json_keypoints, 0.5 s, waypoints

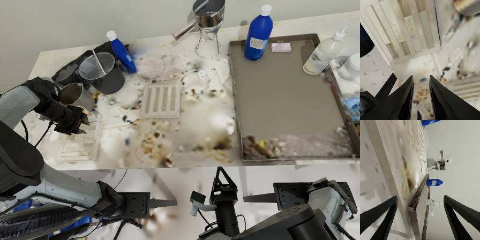R 71 -35 82, 97 5 -24, 24 -12 96, 89. L 277 457 127, 2 0 -100, 95 -31 1, 32. Camera -2 4 695, 43 12 -90, -4 -99 -15
{"right": {"points": [-45.5, -40.8, 110.6, 57.9, -28.7, 29.8, 84.1, -41.4, 134.7]}, "left": {"points": [275.3, 456.6, 247.3, 301.9, 449.0, 127.7, 252.8, 464.9, 127.0]}}

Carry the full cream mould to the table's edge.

{"right": {"points": [-46.2, -36.9, 38.8, 70.5, -26.9, -21.2, 75.9, -27.2, 86.9]}, "left": {"points": [234.9, 495.4, 232.9, 260.4, 491.8, 112.8, 208.7, 496.6, 112.9]}}
